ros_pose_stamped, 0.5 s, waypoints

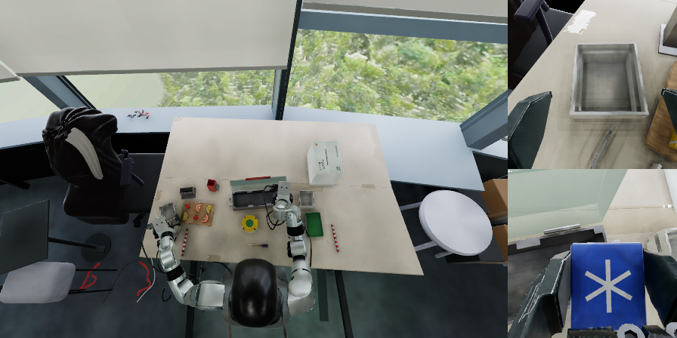R 393 -111 95, 68 -12 -72, -10 -99 7, 50. L 276 406 55, 78 36 -51, 42 -91 1, 82. Camera 62 0 1050, 43 2 -90, 3 -100 -1
right_pose: {position: {x: 0.3925, y: -0.1114, z: 0.0953}, orientation: {x: 0.926, y: -0.032, z: 0.371, w: 0.053}}
right_gripper: {position: 0.0499}
left_pose: {position: {x: 0.2758, y: 0.4058, z: 0.0549}, orientation: {x: -0.849, y: -0.188, z: -0.483, w: 0.102}}
left_gripper: {position: 0.0818}

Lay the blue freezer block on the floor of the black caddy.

right_pose: {position: {x: 0.4028, y: -0.0168, z: 0.0710}, orientation: {x: 0.938, y: 0.044, z: 0.343, w: -0.002}}
right_gripper: {position: 0.0395}
left_pose: {position: {x: 0.2757, y: 0.4060, z: 0.0547}, orientation: {x: -0.849, y: -0.188, z: -0.483, w: 0.102}}
